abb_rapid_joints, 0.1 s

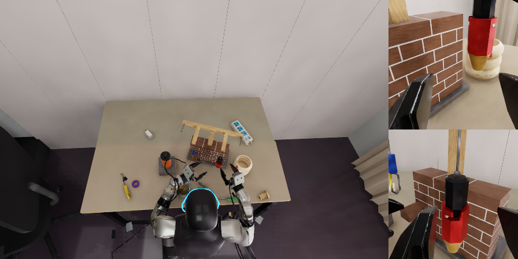R joints -3 -27 -24 -48 39 45 21, 300 -141 210, 89 46 0, 46 -89 1, 54. L joints -26 17 -16 -20 -24 28 -29, 315 -19 155, 55 -84 -1, -84 -55 -1, 59. Camera -128 33 1189, 56 0 -83, 4 -100 3
T_ROB_R: MoveAbsJ [-3.1,-26.7,-23.9,-47.6,38.6,45.0,20.7], vmax, fine, tool0;
T_ROB_R: g_MoveTo 54.4;
T_ROB_L: MoveAbsJ [-25.7,17.3,-16.0,-19.8,-24.0,28.3,-28.9], vmax, fine, tool0;
T_ROB_L: g_MoveTo 58.8;

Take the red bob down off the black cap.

T_ROB_R: MoveAbsJ [-3.4,-26.2,-22.4,-48.3,38.5,45.2,19.6], vmax, fine, tool0;
T_ROB_R: g_MoveTo 54.0;
T_ROB_L: MoveAbsJ [-27.2,13.1,-19.8,-17.3,-21.7,26.0,-26.8], vmax, fine, tool0;
T_ROB_L: g_MoveTo 57.6;
